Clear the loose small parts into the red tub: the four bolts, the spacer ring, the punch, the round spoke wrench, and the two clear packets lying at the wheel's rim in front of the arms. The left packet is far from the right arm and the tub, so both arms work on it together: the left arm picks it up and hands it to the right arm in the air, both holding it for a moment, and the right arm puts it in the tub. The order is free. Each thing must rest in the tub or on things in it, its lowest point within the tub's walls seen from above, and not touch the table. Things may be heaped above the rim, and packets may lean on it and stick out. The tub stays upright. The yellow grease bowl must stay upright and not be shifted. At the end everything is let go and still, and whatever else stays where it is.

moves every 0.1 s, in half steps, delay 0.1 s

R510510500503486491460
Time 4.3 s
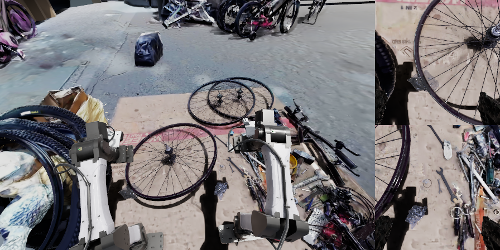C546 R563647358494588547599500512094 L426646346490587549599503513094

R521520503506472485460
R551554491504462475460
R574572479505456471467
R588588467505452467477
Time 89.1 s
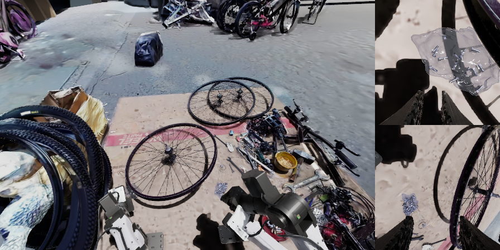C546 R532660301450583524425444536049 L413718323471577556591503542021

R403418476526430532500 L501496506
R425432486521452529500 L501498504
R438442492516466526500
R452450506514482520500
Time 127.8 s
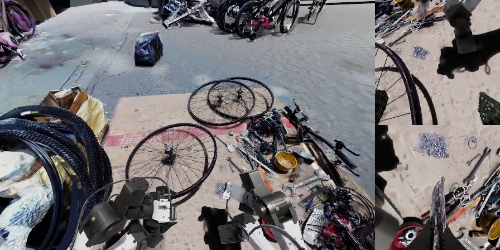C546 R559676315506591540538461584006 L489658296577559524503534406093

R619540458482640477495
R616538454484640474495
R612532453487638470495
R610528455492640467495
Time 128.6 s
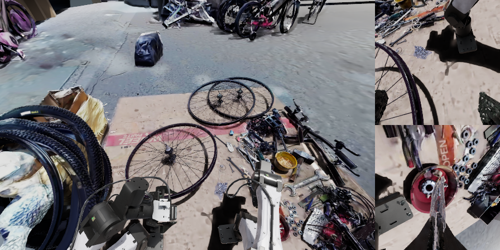C546 R590689306544589485587454483006 L489658296577559524503534406093

R565514454493580457495
R557516454491574459495
R546518460486554468495
R537518465487540474495
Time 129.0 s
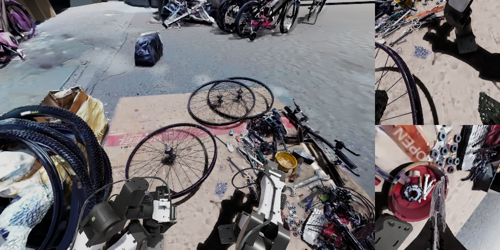C546 R598695302544583466566444450006 L489658296577559524503534406093

R527522469486522480495
R519526468485512484495
R513530469484506489495
R509532470482504491495
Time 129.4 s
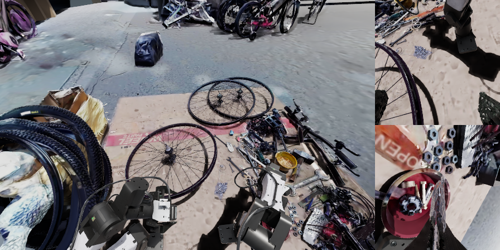C546 R601701302544581461557441442006 L489658296577559524503534406093

R505528467481502493495
R500522462477502496495
R496514464479502497495
R495510468484502501495
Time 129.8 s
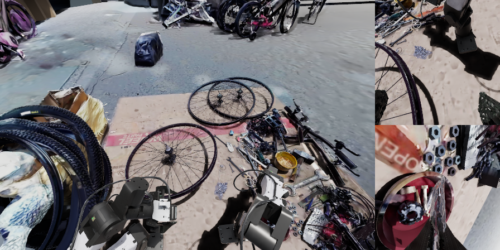C546 R602705300546578458555438444006 L489658296577559524503534406093

R491504473486502502495
R491500473486502502495
R491500473486502502495
R491500473486502502495
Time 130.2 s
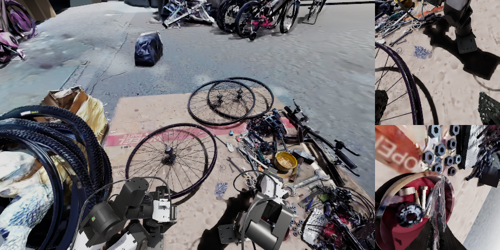C546 R603706300546578457554437444006 L489658296577559524503534406093

R492498475486502502495
R494496479488502502495
R495494483490500502495
R495494483490500502495
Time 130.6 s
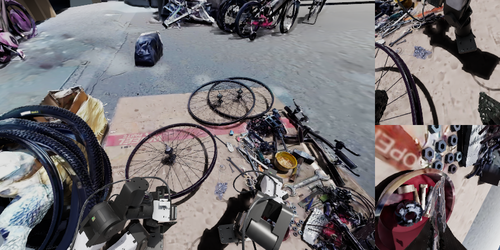C546 R602707299546577456554437445006 L489658296577559524503534406093

R495494485492500499495
R498494488494500499495
R501494494
R504494497
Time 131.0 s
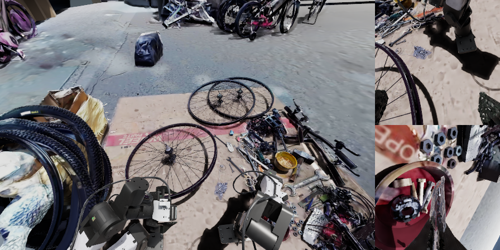C546 R601707297544577453555436447006 L489658296577559524503534406093

R504496499
R502496500
R502496500
R502496500
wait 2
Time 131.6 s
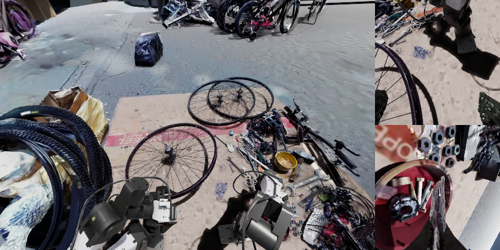C546 R601706296545576453555435447006 L489658296577559524503534406093

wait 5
R502498502500500500517
R502500502500500500517
R503500504502500500512
R501502504
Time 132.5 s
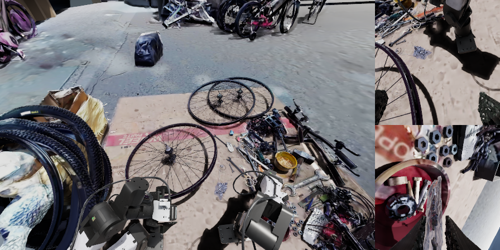C546 R602706296545575452554434448021 L489658296577559524503534406093

R499502506
R499502506
R484488501498506500500
R467474495493514497500
R459454507491514495500
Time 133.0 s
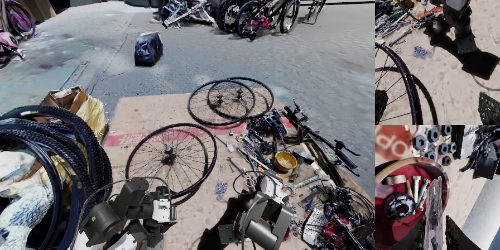C546 R601705296545574451553433447021 L489658296577559524503534406093

R455442520489510494500
R446448538492508501500
R437458547495506509500
R409496562512508534500
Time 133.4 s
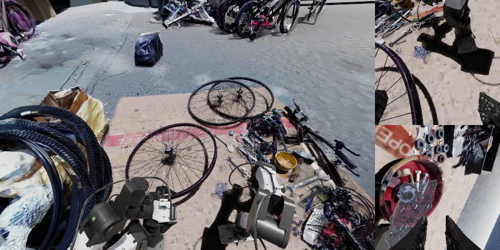C546 R596697302549572450550430449021 L489658296577559524503534406093

R384528572526510556500
R351552590538508579540
R328560610544504594540
R320564626545500596540
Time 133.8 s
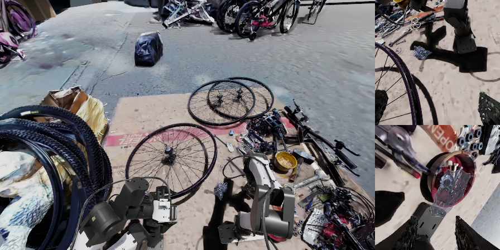C546 R582699314532586460564450442051 L489658296577559524503534406093

R320564636546496592521
R337568625536492579511
R352566610530492570500
R375560590522492557500
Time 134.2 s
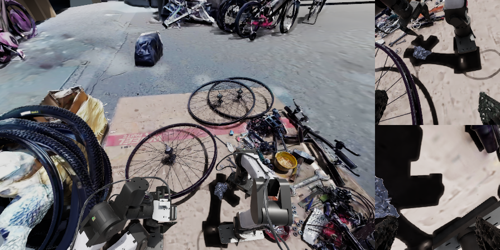C546 R561709329499597475577485438081 L489658296577559524503534406093

R391554575516494548500
R416542553510494537500
R433532538507496527500
R452518526506500521500
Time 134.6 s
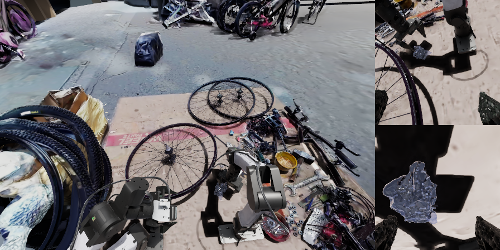C546 R549716337484596479581500441081 L489658296577559524503534406093

R461512521505500517500
R466508516503500516500
R468508514503500516500
R470508513502500514500
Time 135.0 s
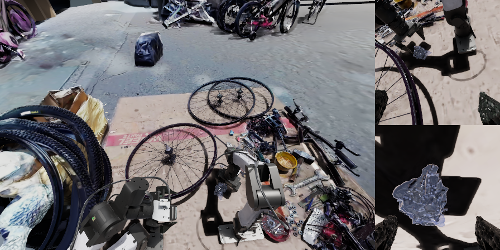C546 R548717338482596480581503441081 L489658296577559524503534406093

R470508513502500514500
R473506511502500512500
R481502509502500510500
R489500506501500506500
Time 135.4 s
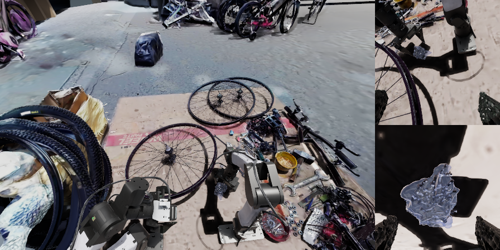C546 R545718339478596480581507442081 L489658296577559524503534406093

R494500503
hold
hold
hold
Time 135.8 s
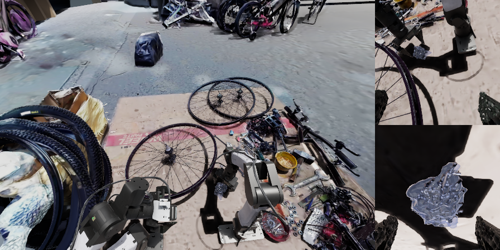C546 R544719340476595481581509442081 L489658296577559524503534406093

hold
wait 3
R499510504496502499500
R495518509490504500500
R495526507488504498500
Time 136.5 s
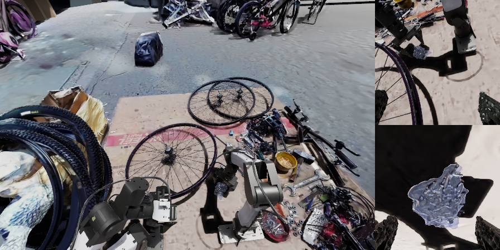C546 R543719340476595480581508441081 L489658296577559524503534406093

R497528505488504500500
R498526500490502500500
R500524500490502500500
R500514500494502499500
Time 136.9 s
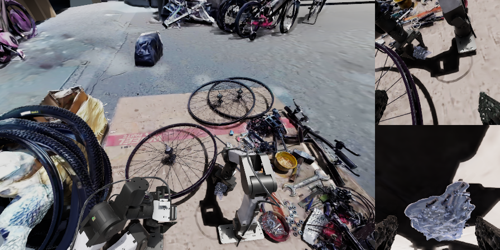C546 R543723341476593473580503440081 L489658296577559524503534406093

R500510500
R500510498
R500510498
R502510498
R502510498
R500510498
R500510498
R500510498498500500470
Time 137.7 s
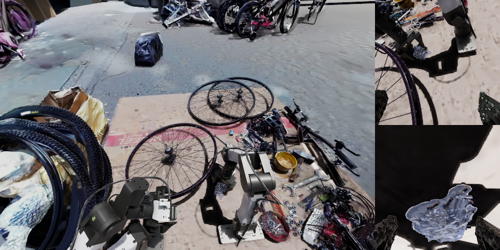C546 R543724341476593472580502440081 L489658296577559524503534406093

R502510498498500500470
R502510498498500500485
R502510498498500500494
R502510498498500500494
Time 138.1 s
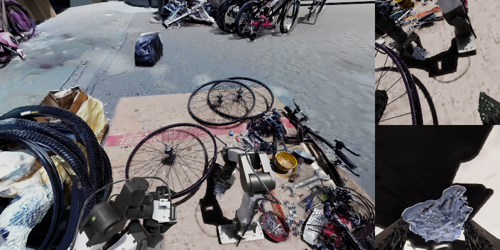C546 R543724341476593472580502439058 L489658296577559524503534406093

R502510498500500500494
R502510498500500500504
R502510498
R502510498
R502510498
R502510498
R502510498
R502510498
R502510498
R508492487504490501500
R512472478510480500500
R540454449511454502500
R568436422509432505500
R601428388499410504500
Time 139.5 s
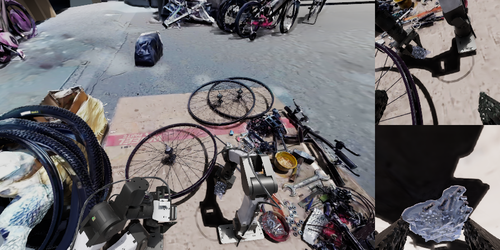C546 R544721341476594475585508448058 L489658296577559524503534406093

R627430361486400502500
R639434349482390503500
R638436347481386505500
R638440357487384508500
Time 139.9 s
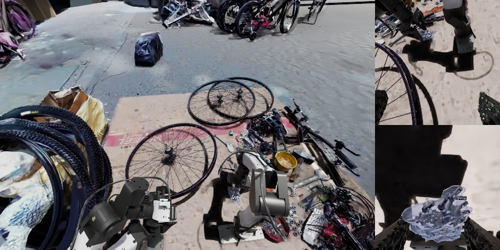C546 R562711329486595473598511485058 L489658296577559524503534406093

R638446367493382509500
R635460376503390504500
R630472383510396500500
R617486391513414496500
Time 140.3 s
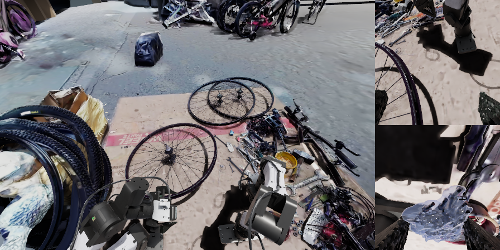C546 R584704315497597476596510526058 L489658296577559524503534406093

R612494406518428489500
R583512427515444491500
R551526445509458494500
R519544466501470508500
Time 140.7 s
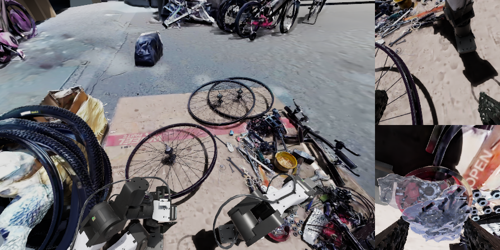C546 R600703301504599486589503546058 L489658296577559524503534406093

R496556478495484519500
R484556489494490523500
R476552490494494523500
R480532491498494512500
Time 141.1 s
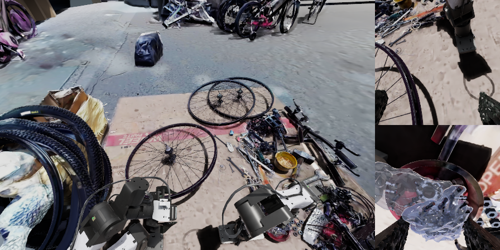C546 R601710298497598483584512553058 L489658296577559524503534406093

R485518492499496508500
R487510492
R487508492
R485508492
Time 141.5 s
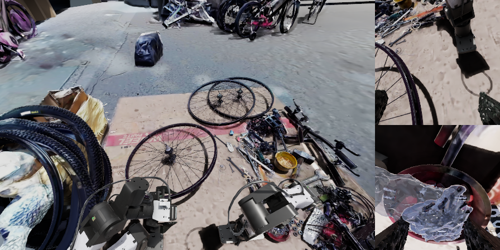C546 R601712298494598482584515553058 L489658296577559524503534406093

R485506492
R487506492
R491502495
R495500497
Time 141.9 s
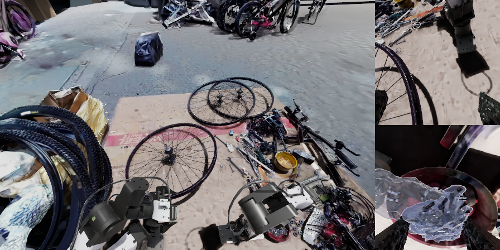C546 R599713297492598482583517554058 L489658296577559524503534406093

hold
hold
hold
hold
